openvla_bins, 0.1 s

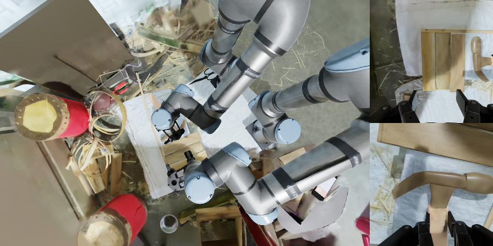R -84 -2 911, 0 4 100, -81 58 -2, 32. L 36 178 731, 0 4 100, -39 -92 4, 67. Camera 1024, 0 -4 -100

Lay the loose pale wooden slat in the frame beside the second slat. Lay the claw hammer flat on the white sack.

128 128 128 128 128 128 179 128 128 128 128 128 128 197
